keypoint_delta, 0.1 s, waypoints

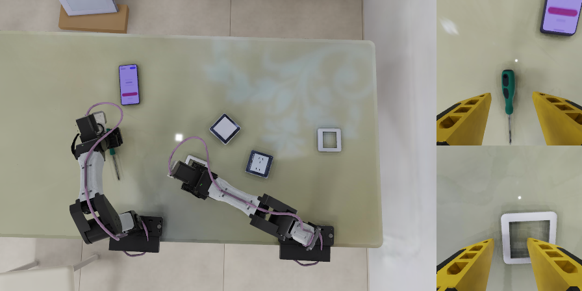R -99 1399 58, -28 95 13, 40 -1 92, 51. L -405 1356 202, -8 94 32, 97 0 24, 63. Camera 1422, 0 99 12, 100 0 0

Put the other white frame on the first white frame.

R496507496500499492501500501 L496508499498502491506501494
